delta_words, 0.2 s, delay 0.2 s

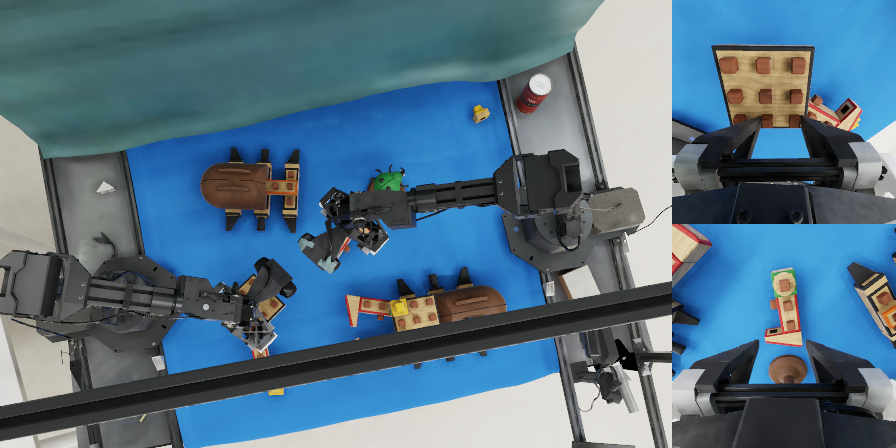R 30 1291 264, -2 100 2, -73 -3 68, 56. L -189 1295 71, -1 100 -3, 73 -1 -69, 45. Camera 1399, 0 98 21, 100 0 0

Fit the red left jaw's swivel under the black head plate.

R left 18 down 46 away 2 ccw 10 L right 1 up 3 away 2 tipright 1 close 45
